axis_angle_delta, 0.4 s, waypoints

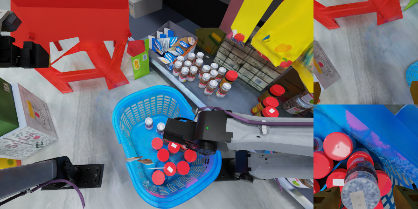R 104 -145 193, 22 -15 -97, -43 -90 4, 54. L 277 351 435, 47 0 -88, -2 -100 -1, 93. Camera -13 8 694, 49 -4 -87, -4 -100 2

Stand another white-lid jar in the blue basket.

right position: 2.4 -0.5 7.7; rotation: -0.13 -0.27 -0.95 6.5; gripper: 6.6
left position: 0.0 0.0 0.0
